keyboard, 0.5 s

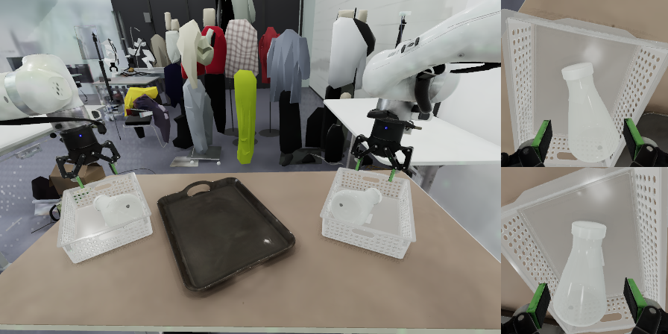R 343 367 610, -12 99 -7, 75 4 -65, 82. L -464 363 621, 13 99 -6, 71 -5 70, 82. Camera 487, -2 47 88, 100 4 0

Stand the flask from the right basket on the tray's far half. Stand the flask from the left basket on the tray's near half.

R> d9 f9 w8 k4 e6 j1 L> a14 f10 w8 k4 q6 l1
